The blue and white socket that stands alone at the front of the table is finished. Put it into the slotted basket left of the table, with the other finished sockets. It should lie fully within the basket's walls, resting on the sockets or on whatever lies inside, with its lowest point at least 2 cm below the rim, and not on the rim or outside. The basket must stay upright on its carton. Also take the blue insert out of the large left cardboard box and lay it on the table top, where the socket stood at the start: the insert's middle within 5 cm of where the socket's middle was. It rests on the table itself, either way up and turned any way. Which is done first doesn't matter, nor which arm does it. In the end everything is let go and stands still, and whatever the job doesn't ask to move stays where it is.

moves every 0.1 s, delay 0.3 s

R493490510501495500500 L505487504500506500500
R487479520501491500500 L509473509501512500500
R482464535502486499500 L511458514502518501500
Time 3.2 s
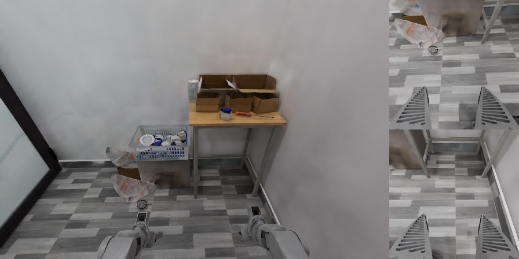C532 R563714349499585553600502499119e555610230 L441717342496587549600505500119e436609227 E500533

R480456543503482498500 L514449515502522502500
R483450547504480497495 L515445516502524502500
R488449547504480497495 L515445516503524502500
R490446546504480498495 L517446514503524502494
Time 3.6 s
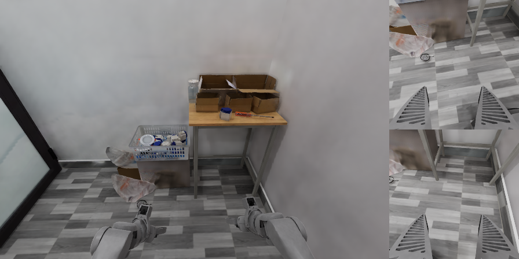C532 R554703359488584554598503518119e561611237 L448703347509586550597504477119e426607230 E500533

R491444545504479498500 L519446512503524502494
R495440540504478497500 L520446511503524502494
R499437537505478497500 L522446511503524502500
R503434529505478497495 L523446509503524502500
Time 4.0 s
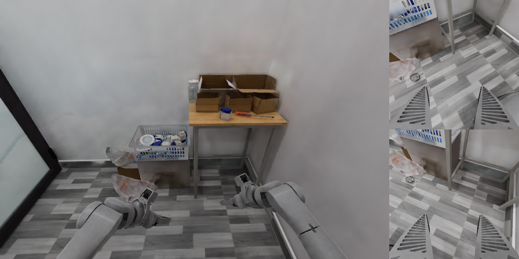C532 R546684375473582551589500546113e576608254 L457682353525585547584506446113e409598240 E500533

R504433523505478497495 L523446509503524502500
R509431516501488496493 L525446508505523504495
R511428512498498494495 L526445508507522506495
R512429507496502494493 L529445505508522507500
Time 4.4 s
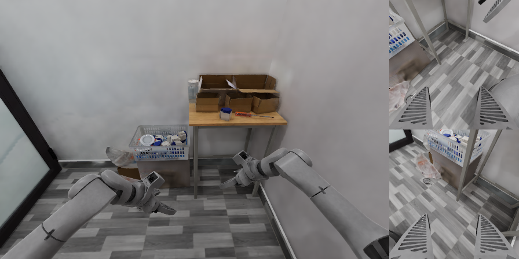C532 R544661385459580544569496572108e591598271 L469662355539584538560508421111e397585254 E500533

R515431507496502494500 L529445506510522507500
R519435508497502495494 L531444506511521508500
R527435513499504494500 L533444503510521508500
R535430511498505493495e539399527 L535442503510521507495
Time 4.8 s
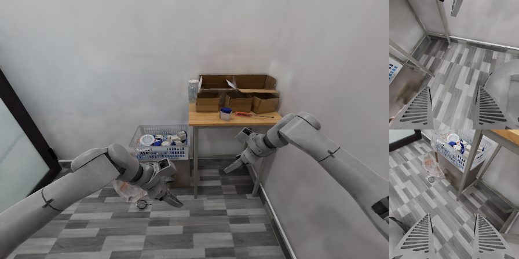C532 R546636385463586536567497575099e601582285 L482643354543585531531518407107e392571270 E500533

R542418513498506493500e531395523 L536443503511521507495
R549406519500506493494e522396517 L542443499511522507495
R547402520500505494500e512405510 L545443497511522507500e521448545
R543404517500504495494e504416506 L547443495511522506500e525443542
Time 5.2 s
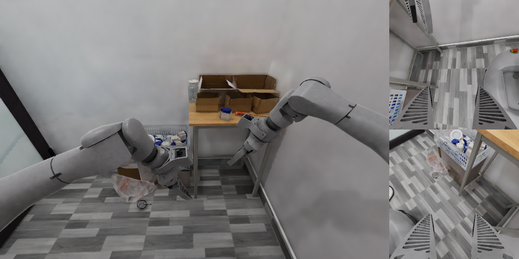C532 R551622383469591529567498574092e610556295 L497625352543587526500529404102e395557286 E500533

R540408516501503495500e498427502 L547441494511522506500
R536417513501502496495 L548446488510522507500
R533426509500501496500 L550449485510522507500
R527440508500501497500 L542458488509518505495e534449519
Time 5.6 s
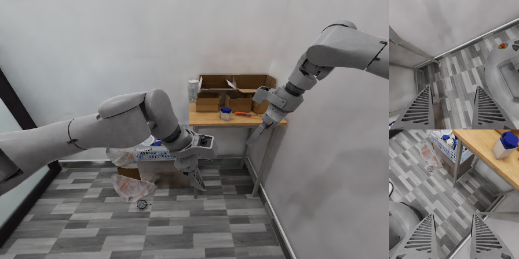C532 R569594386479594526570496571084e614527298 L515606347542588523468538413100e405539301 E500533

R520451507501501498500 L534467490507515504495e527453510
R510473504e495476497 L518480497504508502500
R503487503e497486497 L507491500502503500500
R500493504
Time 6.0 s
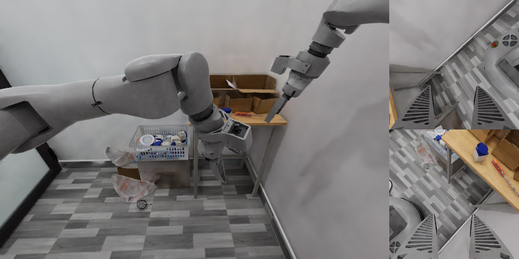C532 R581573387483596524572495570081e612510298 L532591341540589521444542428096e416524310 E500533

R500497502
hold
hold
hold
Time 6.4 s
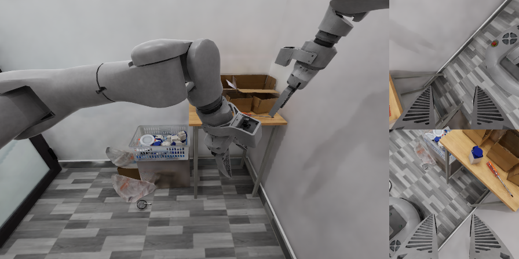C532 R582570388484596525572494570081e611506297 L534589342540589522443543430096e419519311 E500533

hold
B505500502
B510499503
B515499505
B519498505
B521498506
B521497506
B521497506
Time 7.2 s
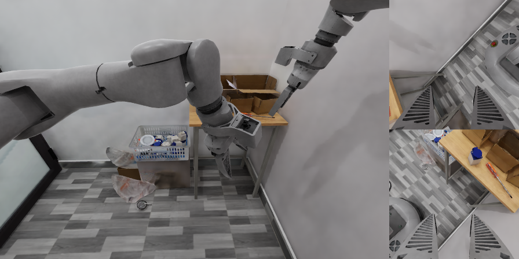C532 R582569388484596525571494570081e611506297 L534589341540589522442543431096e419519311 E500533

B521497506
B522497506
B522497505
B522497505
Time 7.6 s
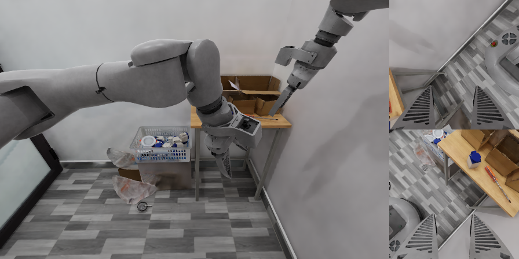C532 R582569388484596525571494570081e611506297 L534589341540589522442543430096e419519311 E500533

B522497506
B521497506
B521497506
B521497506
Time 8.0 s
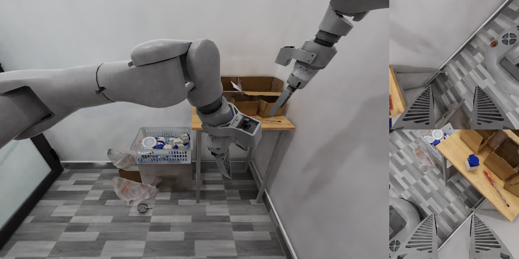C532 R582569388484596525571494570081e611506297 L534589341540589522442543430096e419519311 E500533

B521497506
B522497506
B522497506
B522497506
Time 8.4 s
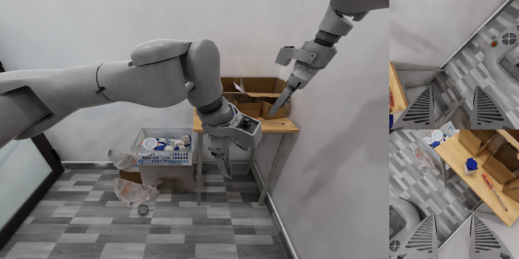C532 R582569388484596525571494570081e611506297 L534589341540589522442543430096e419519311 E500533

B522497505
B521497505
B521497505
B521497506
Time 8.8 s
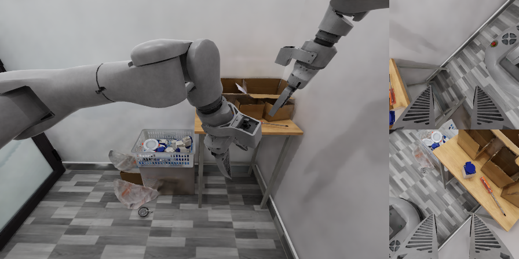C532 R582569388484596525571494570081e611506297 L534589341540589522442543430096e419519311 E500533

B521497506
B522497506
B522497506
B522497506
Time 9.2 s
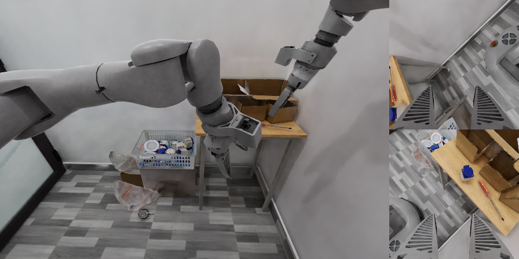C532 R582569388484596525571494570081e611506297 L534589341540589522442543430096e419519311 E500533

B522497506
B521497506
B521497506
B521497505
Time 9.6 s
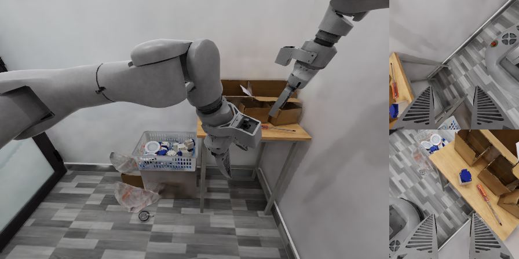C532 R582569388484596525571494570081e611506297 L534589341540589522442543430096e419519311 E500533

B521497505
B521496506
B521496506
B522496506
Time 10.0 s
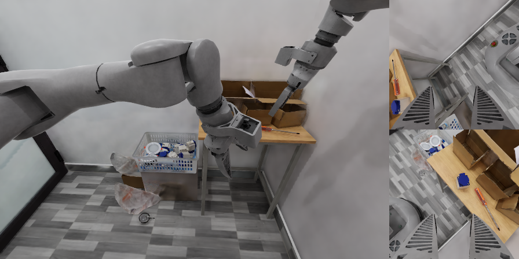C532 R582569388484596525571494570081e611506297 L534589341540589522442543430096e419519311 E500533

B522497506
B522497506
B522497506
B521497505
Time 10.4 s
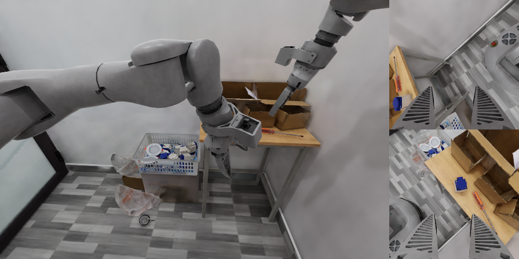C532 R582569388484596525571494570081e611506297 L534589341540589522442543430096e419519311 E500533

B521497505
B521497506
B521497506
B521497506
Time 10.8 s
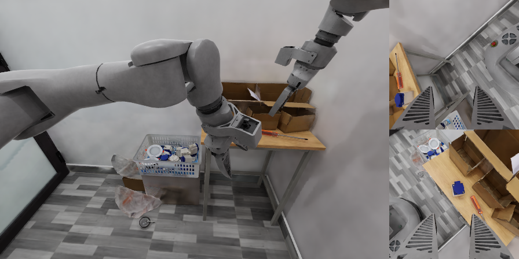C532 R582569388484596525571494570081e611506297 L534589341540589522442543430096e419519311 E500533

B522497506
B522498506
B522498506
B522498506
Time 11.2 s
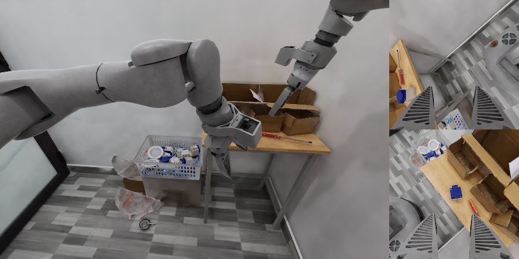C532 R582569388484596525571494570081e611506297 L534589341540589522442543430096e419519311 E500533

B521498505
B521498505
B521498506
B521498506
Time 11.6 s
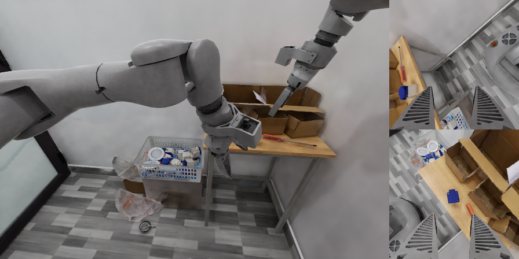C532 R582569388484596525571494570081e611506297 L534589341540589522442543430096e419519311 E500533

B522499506
B522499506
B522499506
B522499506
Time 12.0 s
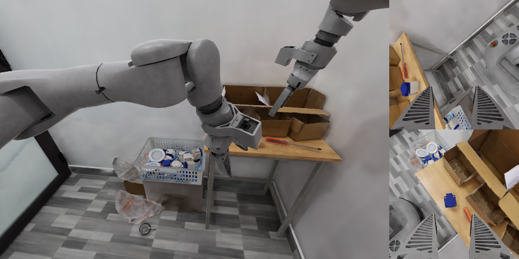C532 R582569388484596525571494570081e611506297 L534589341540589522442543430096e419519311 E500533

B522499506
B522499505
B522499505
B522499506
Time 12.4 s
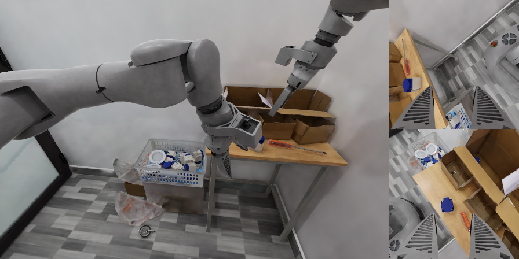C532 R582569388484596525571494570081e611506297 L534589341540589522442543430096e419519311 E500533

B521499506
B521499506
B521499506
B522499506
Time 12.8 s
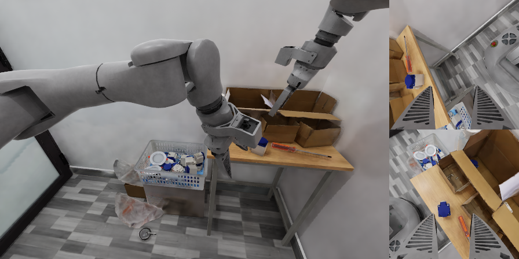C532 R582569388484596525571494570081e611506297 L534589341540589522442543430096e419519311 E500533

B522500505
B522500505
B522500506
B522499506
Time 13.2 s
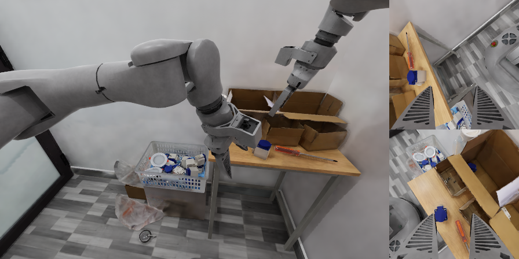C532 R582569388484596525571494570081e611506297 L534589341540589522442543430096e419519311 E500533

B522499506
B522499506
B522499506
B521499506
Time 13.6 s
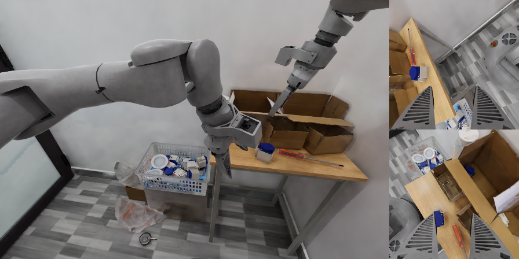C532 R582569388484596525571494570081e611506297 L534589341540589522442543430096e419519311 E500533

B521499506
B521499505
B522499506
B522499506
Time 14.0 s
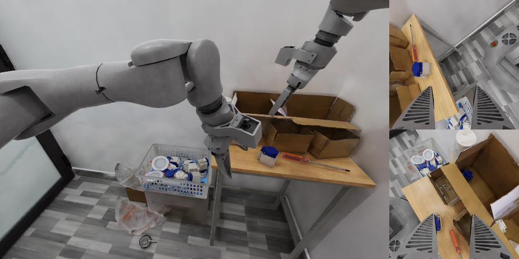C532 R582569388484596525571494570081e611506297 L534589341540589522442543430096e419519311 E500533

B522499506
B522499506
B522499506
B522499506
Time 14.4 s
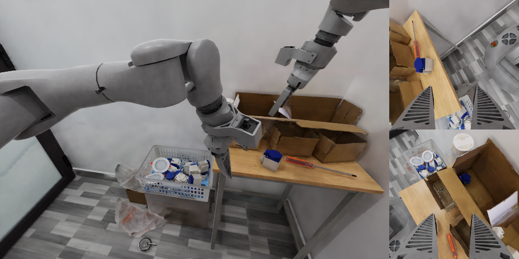C532 R582569388484596525571494570081e611506297 L534589341540589522442543430096e419519311 E500533

B522499505
B522499505
B522500506
B522500506
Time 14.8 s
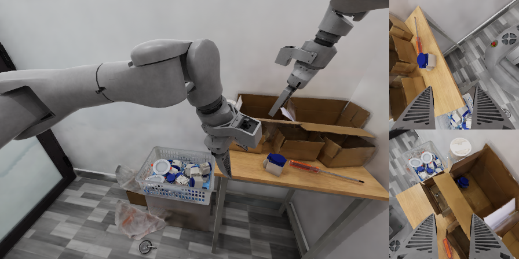C532 R582569388484596525571494570081e611506297 L534589341540589522442543430096e419519311 E500533

B521500506
B521499506
B521499506
B522499506
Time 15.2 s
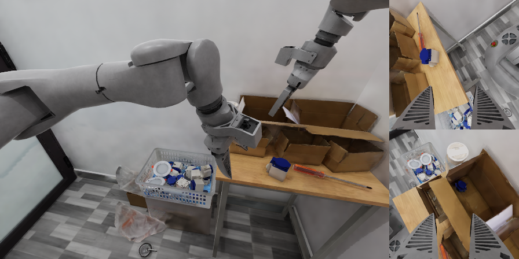C532 R582569388484596525571494570081e611506297 L534589341540589522442543430096e419519311 E500533

B522499505
B522499505
B522499506
B522499506
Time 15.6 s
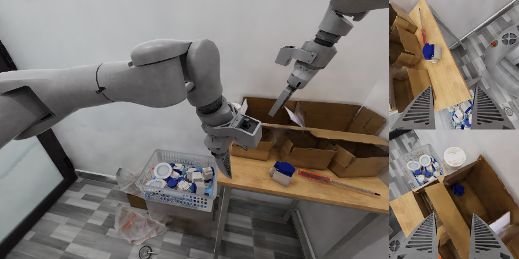C532 R582569388484596525571494570081e611506297 L534589341540589522442543430096e419519311 E500533

B522499506
B522499506
B522499506
B522499506
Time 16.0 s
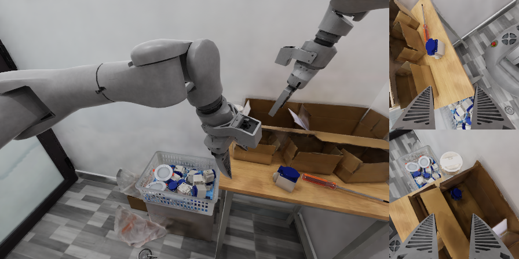C532 R582569388484596525571494570081e611506297 L534589341540589522442543430096e419519311 E500533

B517500504
B512500502
B507500501
hold
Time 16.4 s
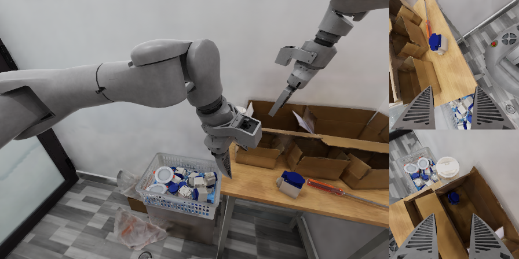C532 R582569388484596525571494570081e611506296 L534589341540589522442543430096e419519310 E500533

hold
hold
hold
R499502506499499501500 L509500499497500500500
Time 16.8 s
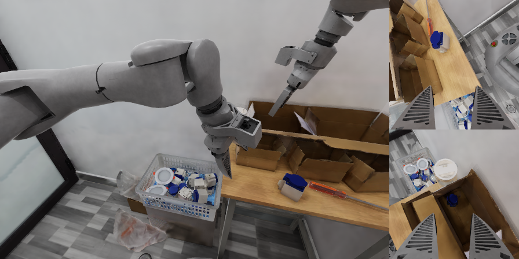C532 R582569388484596525571494570081e610506298 L534589341540589522442543430096e420518311 E500533

R498505511499499502495 L518500498494500500500
R498511518498499504492 L536500495489501501500e536487511
R497514522498499505494 L549500493485502501500e549483512
R497521520498498506494e486507514 L555496496485502500500
R495526515497497508495e488510512 L555497494485502500500
R497527511498498507500 L552500491485502500500
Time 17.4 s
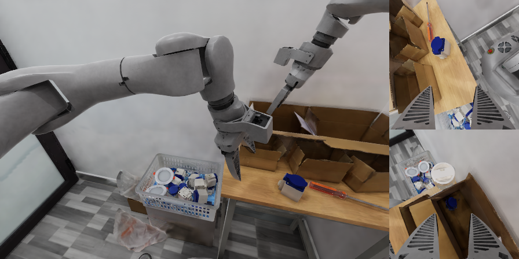C532 R581572395479595523571499570073e607508301 L546590340540591508442532425096e431517314 E500533

R495532503498498506500 L550500491486502500500e556486497
R497536499497498506500 L545501492486502500500e555484492
R499536499498499506500 L543496498489501500500
R498530499498499505500 L533498496492501500500
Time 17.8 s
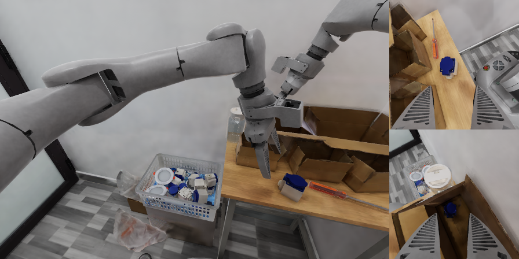C532 R579582399469593519568508573068e604513305 L566592337540591487440514421096e452514316 E500533

R499524498498499504500 L525499493494501500500
R499513499 L512500495496501500500e521492491
R498506499 L505499498e509492495
R497501500 L501497502
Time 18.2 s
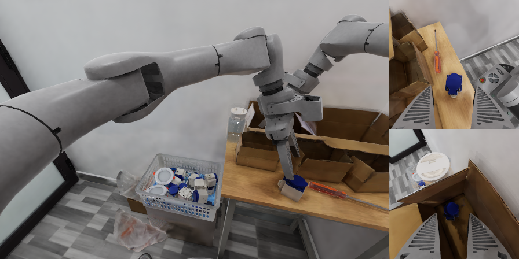C532 R579594399463591517567514573068e605519305 L579591337540588475440505420096e469511313 E500533

R497500499
R497500499e501496499
hold
R502498503
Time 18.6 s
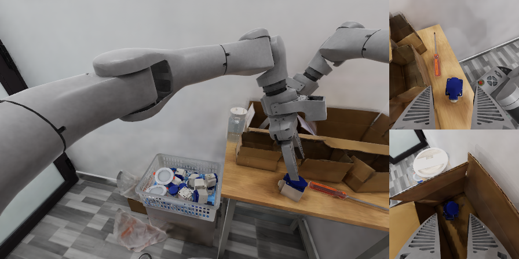C532 R579595399462591516566514573068e605521306 L580591336540588474439504421096e473509312 E500533

hold
hold
hold
hold
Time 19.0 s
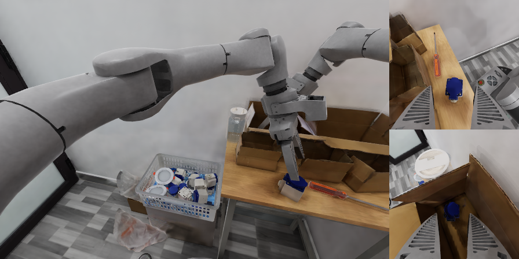C532 R579595399462591516566515573068e605520306 L580591336540588474439504421096e473509312 E500533

hold
hold
hold
R497506501500499500500 L501509500501501500494
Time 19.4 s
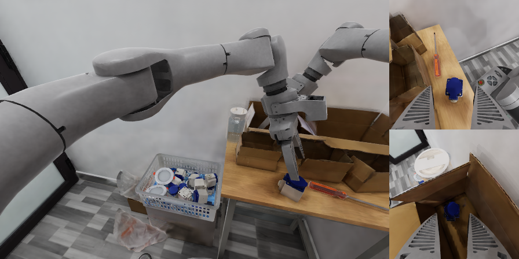C532 R579595399461591516566515574068e605520306 L580591336540588474439504421096e473509312 E500533

R494513502500498499500 L501518500501503499494
R489526503500496499500 L500531499502505499493
R484534503499495500500 L501540500503505499500e501512502
R484534502498497501500 L504537497501503499500e506509500
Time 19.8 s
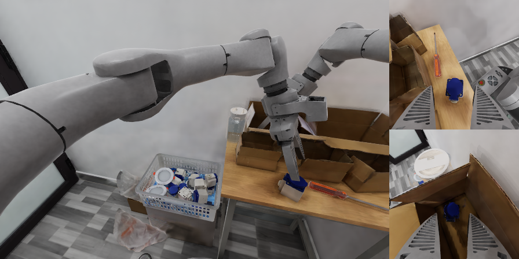C532 R578597399462591516565514574068e604522306 L581594336540588474438505422090e473511312 E500533

R486531501497499501500 L508527495
R489524500 L509520495
R490519499 L508518492
R493513500498499501500 L506513495
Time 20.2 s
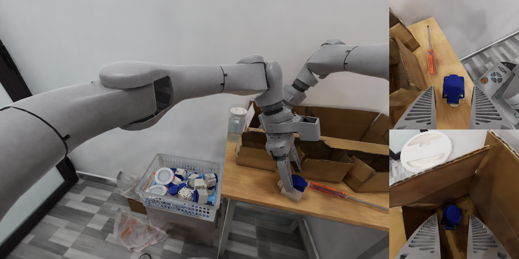C532 R573609401461591513562516577068e600527309 L583608335540588474435507424087e474515312 E500533

R494510499e492504504 L504510497e508497496
R497506499e497500502 L501506500e506495497
L501499502
R499498501
